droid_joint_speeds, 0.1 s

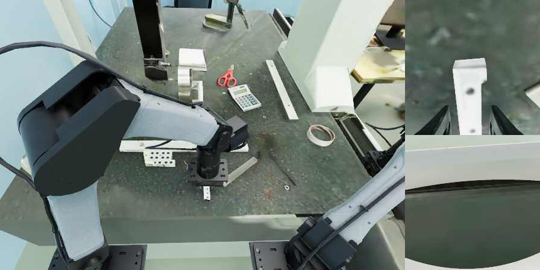R joints -55 134 91 -48 0 37, 240 -577 -52, 0 1 -100, -100 5 0, 45. L joints -53 107 65 -49 0 -53, 189 -24 16, -1 1 -100, -1 -100 -1, 34. Camera -84 5 559, 65 -3 -76, -3 -100 2

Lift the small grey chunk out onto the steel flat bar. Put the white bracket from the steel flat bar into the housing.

[0.00, 0.00, 0.00, 0.00, 0.00, -0.06, 0.74, 0.00, 0.00, 0.00, 0.00, 0.00, 0.00, 0.86]
